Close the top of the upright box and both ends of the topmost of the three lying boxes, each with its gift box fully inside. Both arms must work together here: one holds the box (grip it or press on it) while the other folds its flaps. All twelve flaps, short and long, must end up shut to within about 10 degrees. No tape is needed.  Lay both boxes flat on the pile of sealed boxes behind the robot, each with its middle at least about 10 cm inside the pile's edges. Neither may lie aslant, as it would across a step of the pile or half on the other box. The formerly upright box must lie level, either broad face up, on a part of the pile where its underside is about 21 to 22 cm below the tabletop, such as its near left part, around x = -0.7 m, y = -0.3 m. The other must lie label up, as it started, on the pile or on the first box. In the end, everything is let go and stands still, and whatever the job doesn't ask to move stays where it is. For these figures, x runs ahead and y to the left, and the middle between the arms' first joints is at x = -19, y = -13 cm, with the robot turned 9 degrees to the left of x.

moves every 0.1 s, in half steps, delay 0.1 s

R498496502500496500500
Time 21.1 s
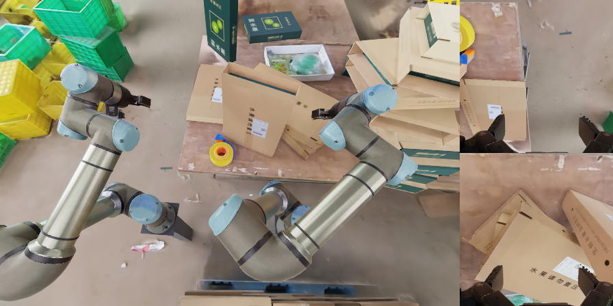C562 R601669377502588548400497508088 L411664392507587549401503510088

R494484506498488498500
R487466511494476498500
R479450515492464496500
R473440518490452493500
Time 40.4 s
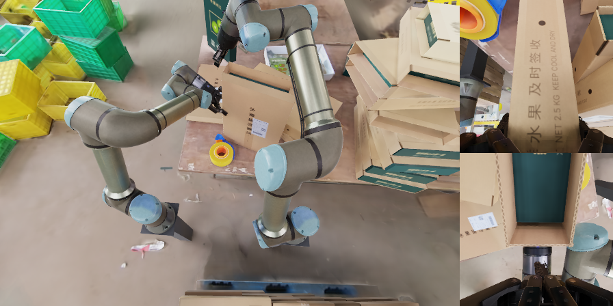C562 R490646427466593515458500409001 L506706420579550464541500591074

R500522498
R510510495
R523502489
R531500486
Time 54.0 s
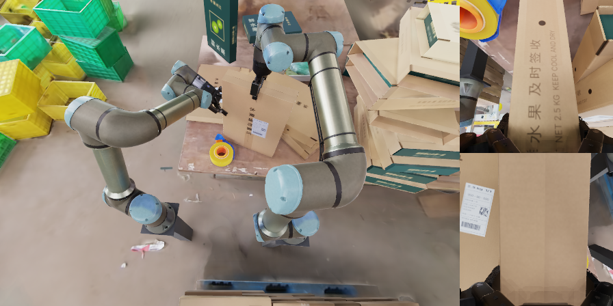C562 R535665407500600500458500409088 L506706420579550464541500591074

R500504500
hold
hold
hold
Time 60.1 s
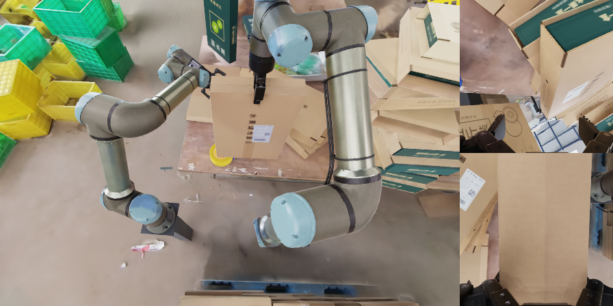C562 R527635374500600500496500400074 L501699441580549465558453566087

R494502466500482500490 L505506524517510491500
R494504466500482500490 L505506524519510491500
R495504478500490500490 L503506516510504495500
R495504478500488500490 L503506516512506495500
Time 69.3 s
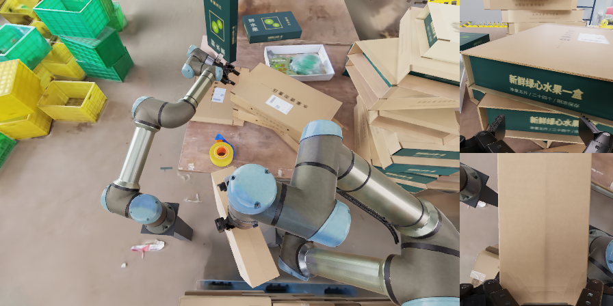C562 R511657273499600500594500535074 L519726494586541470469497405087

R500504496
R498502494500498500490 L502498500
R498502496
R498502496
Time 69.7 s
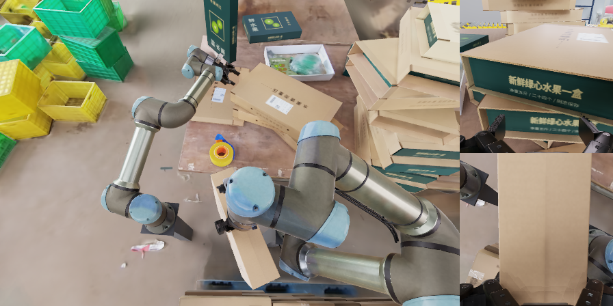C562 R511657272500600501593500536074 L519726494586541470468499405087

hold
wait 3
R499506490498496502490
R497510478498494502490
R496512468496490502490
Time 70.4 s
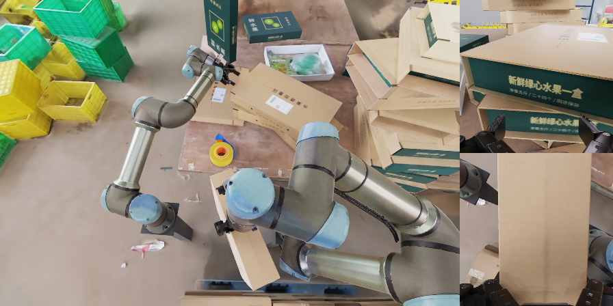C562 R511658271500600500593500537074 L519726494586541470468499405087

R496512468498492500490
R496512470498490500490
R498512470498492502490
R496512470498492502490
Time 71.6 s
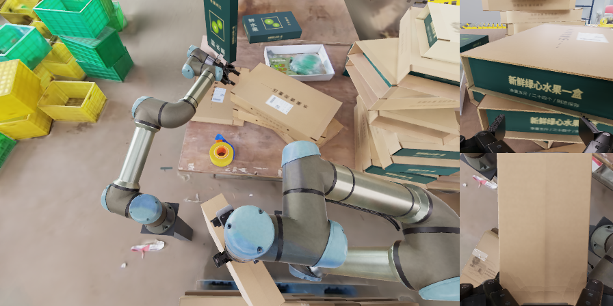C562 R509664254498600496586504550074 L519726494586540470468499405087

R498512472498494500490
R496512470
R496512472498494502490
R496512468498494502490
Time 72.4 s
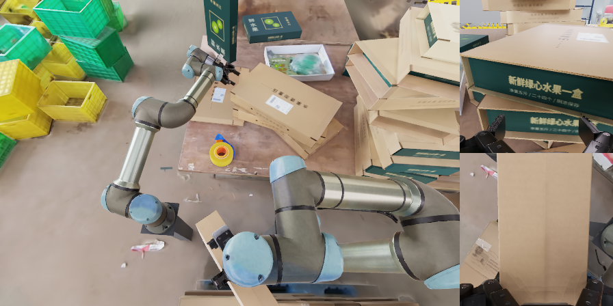C562 R507668243497600494582506557074 L519726494586540470468499405087

R498510472498494502490
R496510472498494502490
R496510470498494502490
R496512468498492500490
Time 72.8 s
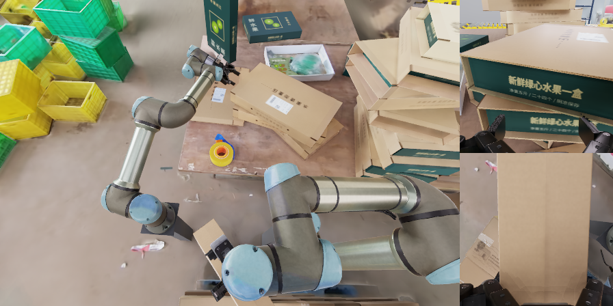C562 R507670238496600493580507560074 L519726494586540470468499405087

R498512468498492500490
R496512468498492502490
R496512470498494502490
R496512470498494502490
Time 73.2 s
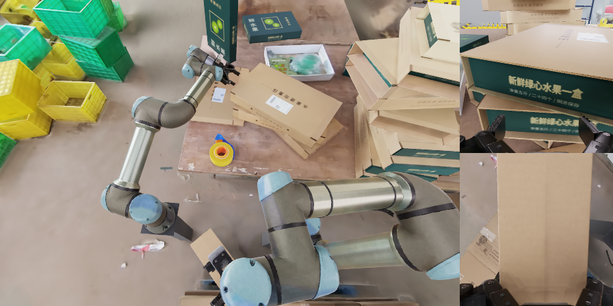C562 R506672232496600492577508564074 L519726494586540470468499405087

R498512472498494500490
R498510470498492500490
R496510470498492500490
R496510468498492502490
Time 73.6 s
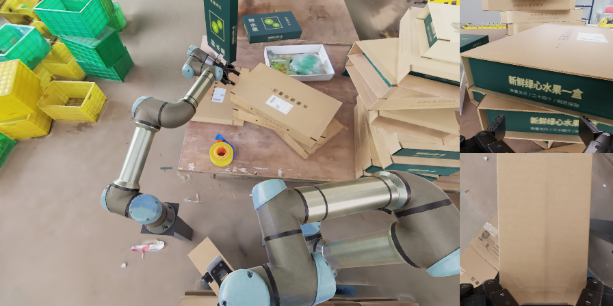C562 R505674227496600491574509567074 L519726494586540470468499405087

R496510468498492502490
R498512468498492502490
R496512468498492502490
R496512470498494502490
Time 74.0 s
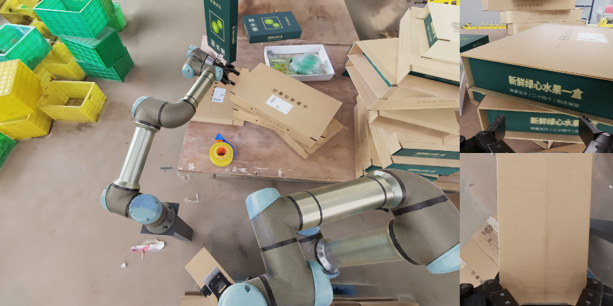C562 R504676221495599489570511571074 L519726494586540470468499405087

R498512470498494500490
R498510470498494500490
R496510470498492502490
R496510470498492502490
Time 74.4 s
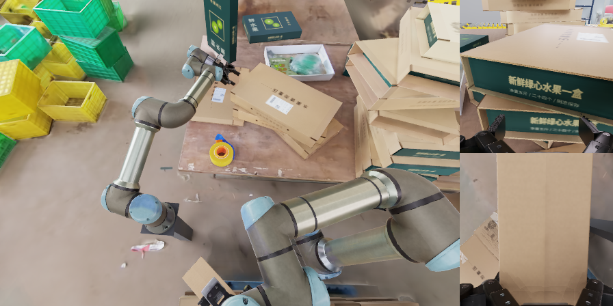C562 R504678216496599488567512573074 L519726494586540470468499405087

R496512468498492502490
R498512468498492500490
R496512468498492502490
R496510470498492502490
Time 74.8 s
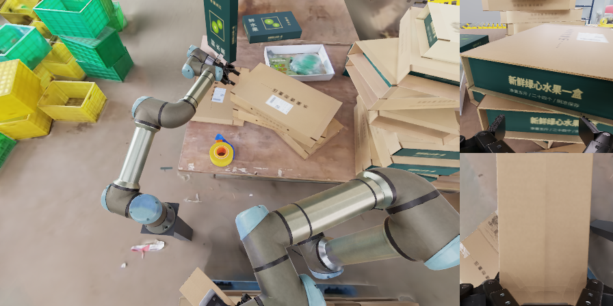C562 R503680210495599487564513576074 L519726494586540470468499405087

R496508470498492502490
R498510470498492500490
R498510468498492502490
R496508468496492502490
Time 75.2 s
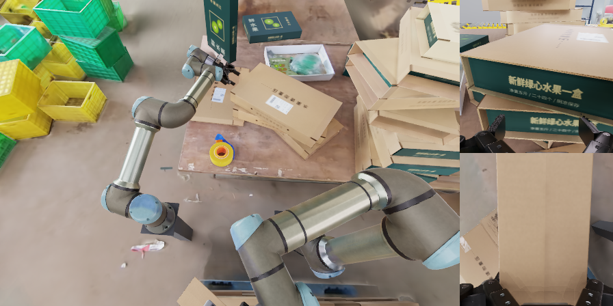C562 R503682205496599486560514579074 L519726494586540470468499405087

R496508468496492502490
R496512470498492500490
R496510468498492502490
R496510470498492502490
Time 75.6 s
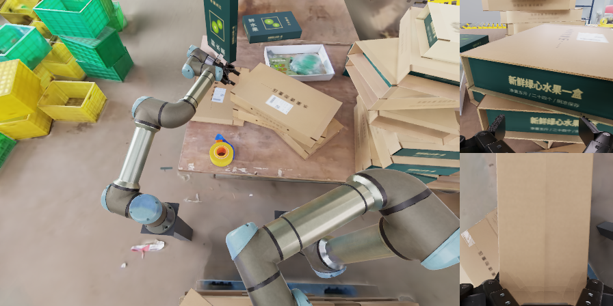C562 R502684200496599484556515582074 L519726494586540470468499405087

R496506470498492504490
R496508470498492502490
R496508470498492502490
R494508468498492502490
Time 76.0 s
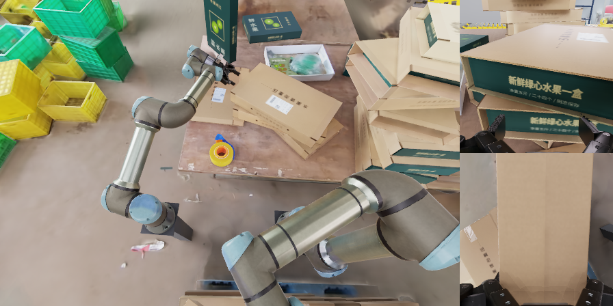C562 R501686194495598483552517584074 L519726494586540470468499405087

R496508466498492502490
R496508468498492502490
R496508468496492502490
R496506468496492502490
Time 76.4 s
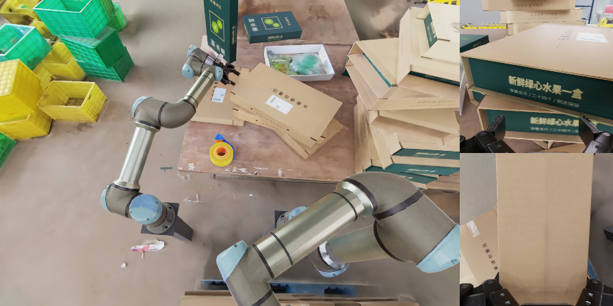C562 R501689189496598482547518586074 L519726494586540470468499405087

R496506468496492502490
R496506470498492502490
R494506468498492502490
R494506468498492502490
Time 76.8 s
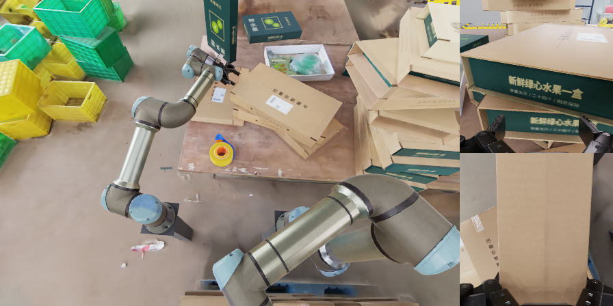C562 R500691183496598480543520588074 L519726494586540470468499405087

R496508468498492502490
R496508468496492502490
R496508466496492502490
R496506466496492502490
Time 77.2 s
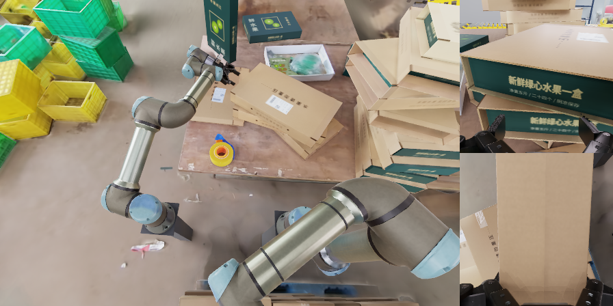C562 R499693178496598479539521590074 L519726494586540470468499405087

R496506468498492502490
R496506470498494502490
R496506470498494502490
R496506468498492502490
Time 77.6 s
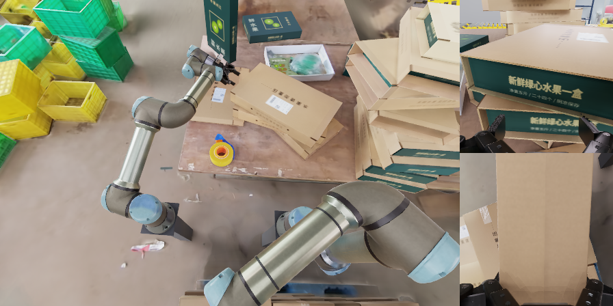C562 R499695172496597478534522591074 L519726494586540470468499405087

R494506466498492502490
R494506466496492502490
R496506466496494502490
R496506468496492502490
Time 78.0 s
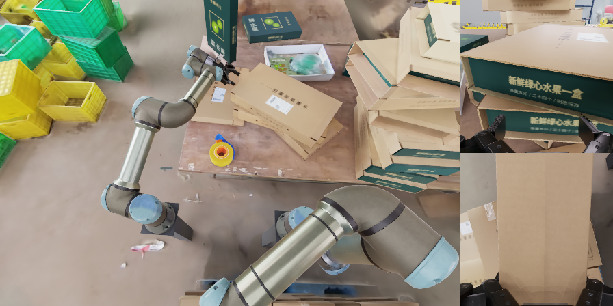C562 R498697167497597477530523592074 L519726494586540470468499405087

R496506470498492502490
R496506470498492502490
R496506468498494502490
R496506466498494502490
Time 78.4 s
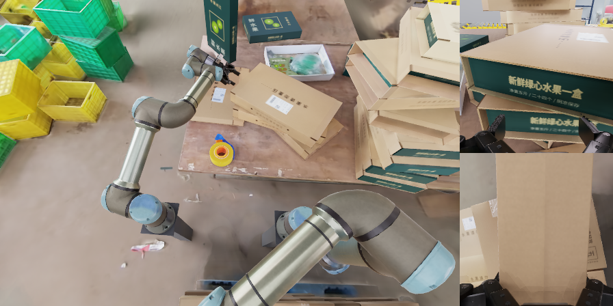C562 R497699161497597476526524594074 L519726494586540470468499405087

R494506466498494502490
R496506466498492502490
R496508468496492502490
R496506466496492502490
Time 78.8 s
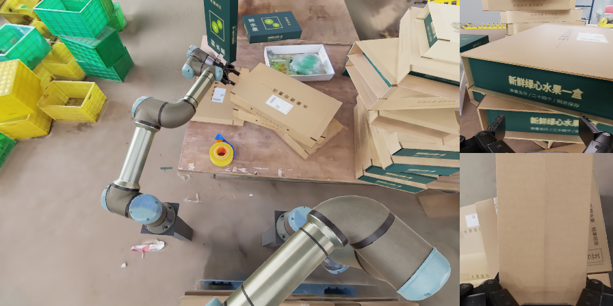C562 R496701156497597475522525594074 L519726494586540470468499405087

R496506470496494502490
R496506468498494502490
R496506470498494502490
R496506466498494502490
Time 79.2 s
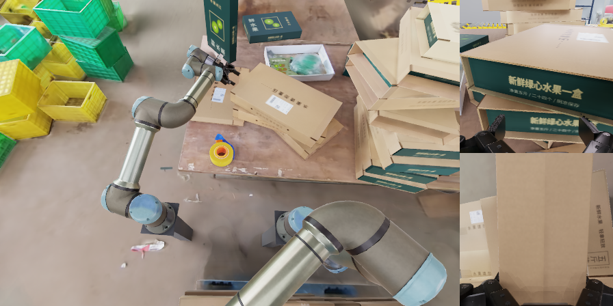C562 R496703150498596474518526595074 L519726494586540470468499405087

R496506468498494502490
R496506466498494502490
R496506466498494502490
R494506466496494502490
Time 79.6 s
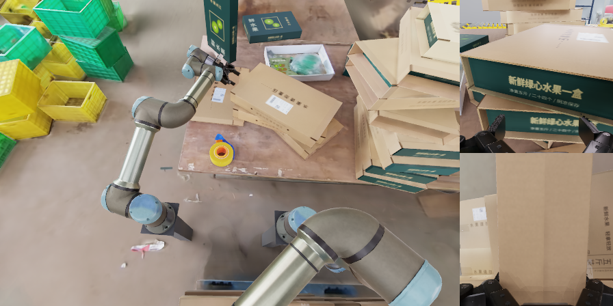C562 R495705145498596473514527595074 L519726494586540470468499405087

R496504468496494502490
R496506468496494500490
R496506468498494500490
R496506468
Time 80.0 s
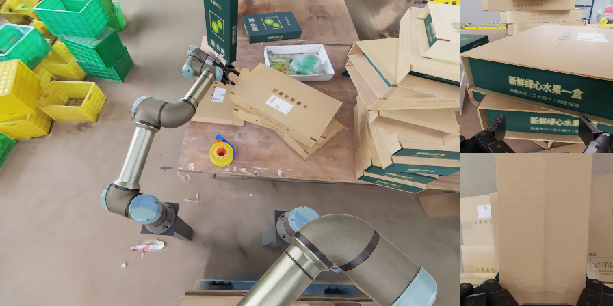C562 R495707139499596472511528595074 L519726494586540470468499405087

R496506468498494502490
R496506468498494502490
R494506466498494502490
R496504466498496502490
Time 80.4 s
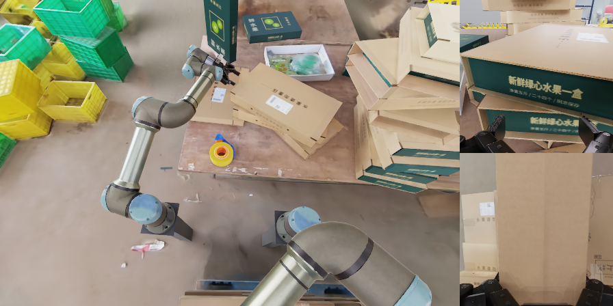C562 R494709134499596471508529596074 L519726494586540470468499405087

R496506468498496502490
R496506468498496502490
R496506468498496502490
R496504468496496502490
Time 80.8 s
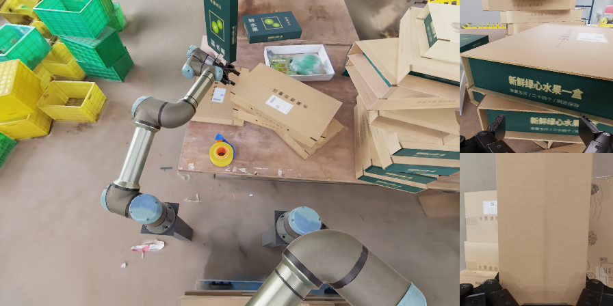C562 R493711128500596471505529596074 L519726494586540470468499405087

R496504468496496502490
R496506466498496500490
R496506464498494500490
R496506466
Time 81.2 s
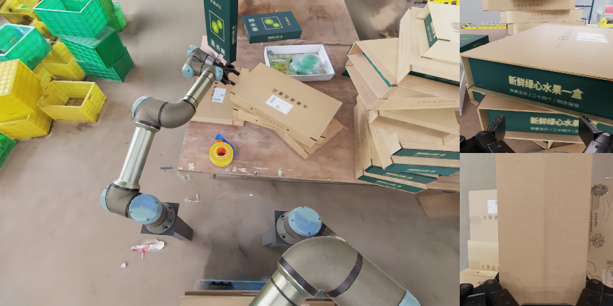C562 R492713123500595470503530595074 L519726494586540470468499405087

R498506470498496502490
R499508490496498502490
R497510512494498502490
R498512526492500500490
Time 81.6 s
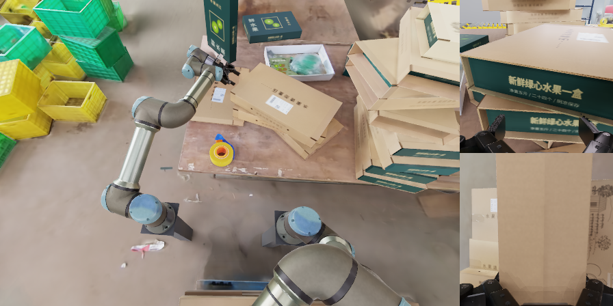C562 R492716119500595469501531595074 L519726494586540470468499405087

R499508524492500502490
R501510524492500502490
R501508522494500502490
R501506524494500500490
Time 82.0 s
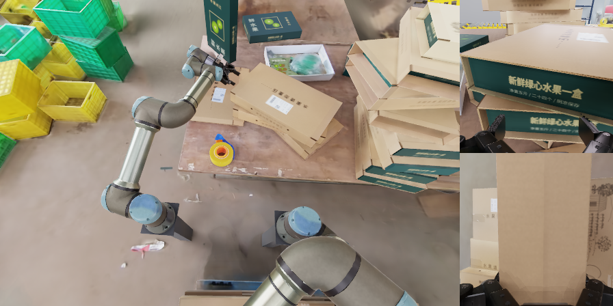C562 R492719124500594465501535594074 L519726494586540470468499405087

R500506526494500500490
R500508532494498500490
R500508530494500502490
R500508532494500502490
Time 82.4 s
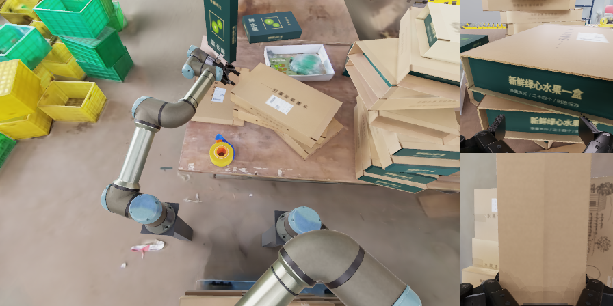C562 R492721129500593462501538593074 L519726494586540470468499405087

R500508530494500502490
R500510532494498500490
R500508526
R502510526494500500490
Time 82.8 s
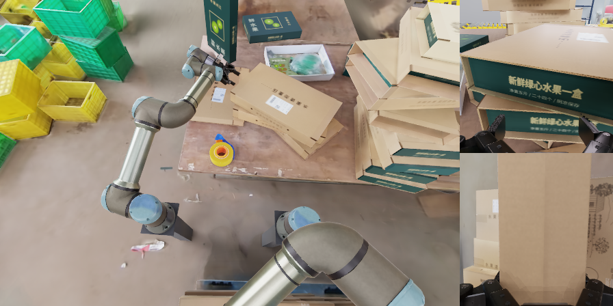C562 R492723135500591458501542591074 L519726494586540470468499405087

R502510526494500500490
R502512532492500500490
R502512530494500500490
R503510522
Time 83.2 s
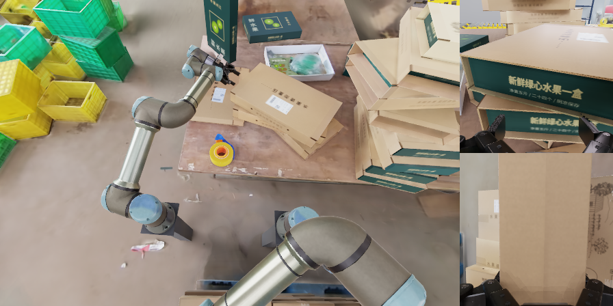C562 R492724139500589455501545589074 L519726494586540470468499405087

R503510522496500500490
R502510526494500500490
R502514532494500500490
R502514530494500500490
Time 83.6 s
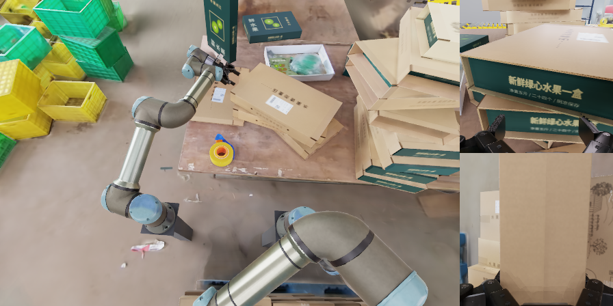C562 R492726144499588452501548588074 L519726494586540470468499405087

R503510522
R503512524496498498490
R503512524494498498490
R502516530492500500490
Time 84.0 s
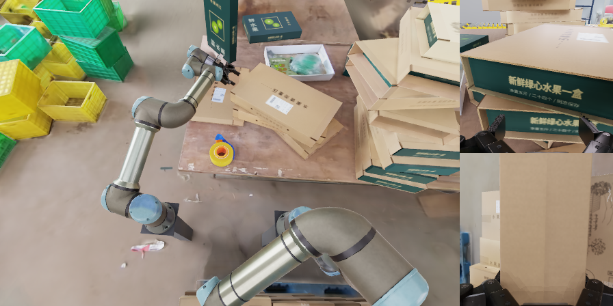C562 R492728148500586449501551586074 L519726494586540470468499405087

R502516530492500500490
R503512522
R503512522496500500490
R503512524494500500490
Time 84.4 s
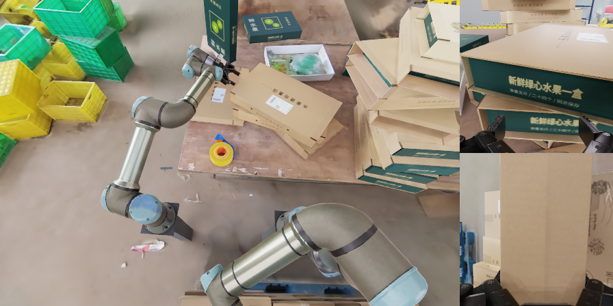C562 R492730152500584445501555584074 L519726494586540470468499405087

R502516530492500500490
R502514530492500500490
R503510522
R501512522494500500490
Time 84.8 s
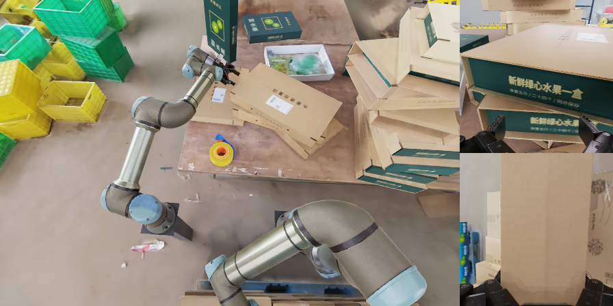C562 R492733157500581442501558581074 L519726494586540470468499405087

R501514524494500500490
R500518530492500500490
R502516528492500500490
R501514522494500500490
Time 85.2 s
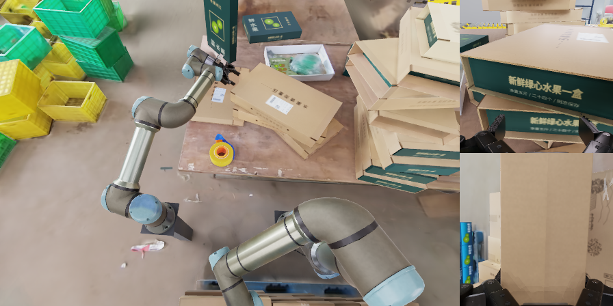C562 R492735162500579438501562579074 L519726494586540470468499405087

R501514522494500500490
R501514524494500502490
R500518528492500502490
R502516528492500500490
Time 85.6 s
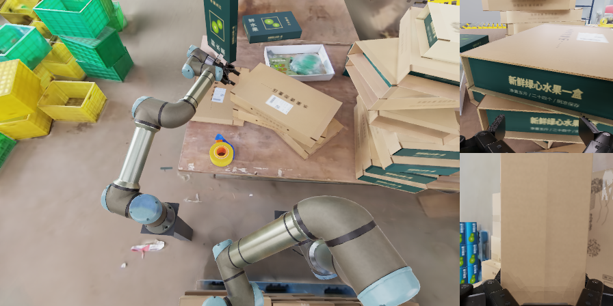C562 R492738166499576435501565576074 L519726494586540470468499405087

R501512522494500500490
R503514520494500500490
R501518520492500500490
R501522524490500499490
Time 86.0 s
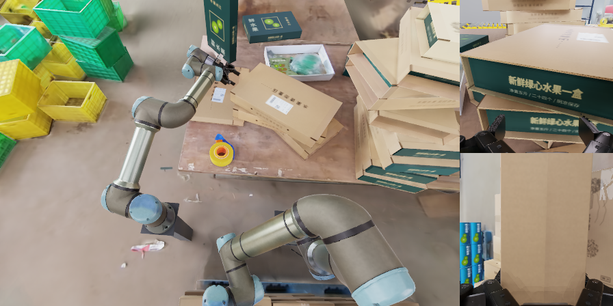C562 R492741170499573432501568573074 L519726494586540470468499405087

R501522524490500499490
R503520524490500499490
R503520524490498499490
R503520524492498500490
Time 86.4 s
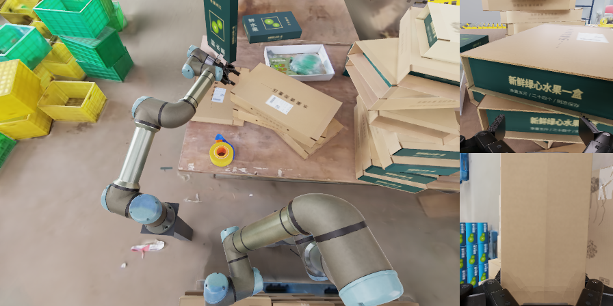C562 R492745174499569428501572569074 L519726494586540470468499405087

R503520524492500500490
R501514516494500500490
R501516516492500500490
R501520516492500500490
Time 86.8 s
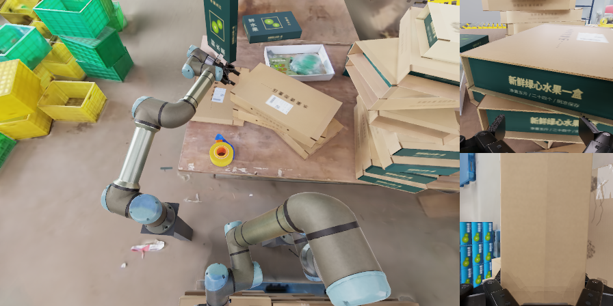C562 R492748178499566425500575566074 L519726494586540470468499405087

R503524522490500499490
R503524520490500499490
R503524522490500499490
R503524520490500499490
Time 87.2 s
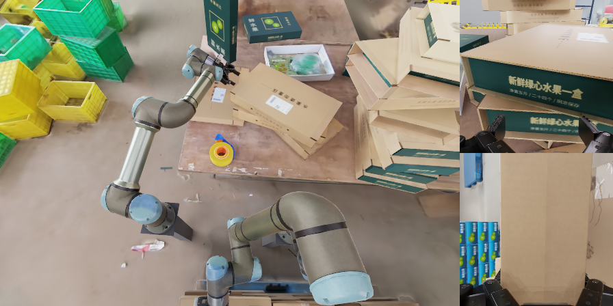C562 R492752182499561421500579561074 L519726494586540470468499405087

R503522522492500500490
R503522520492500500490
R501514514
R501518512494500500490
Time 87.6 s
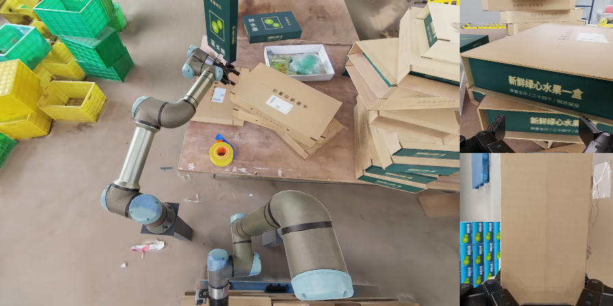C562 R492756186499557418500582557074 L519726494586540470468499405087

R501520514492500500490
R503526520490500499490
R503526518490500499490
R503526518490500499490
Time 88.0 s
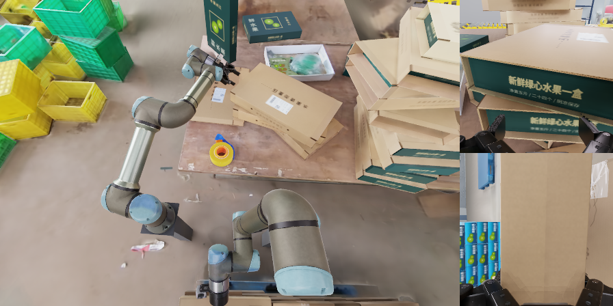C562 R492760189499553415500585553074 L519726494586540470468499405087

R503526518490500499490
R503524518490500497490
R503524518490500497490
R503516512494500498490
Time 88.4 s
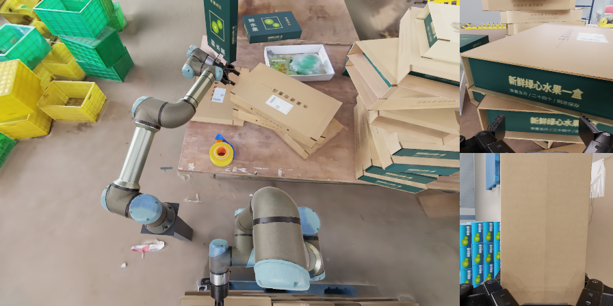C562 R492764192499549413500587549074 L519726494586540470468499405087

R503518510494500500490
R503520510492500500490
R503528514490500499490
R503526514490500499490
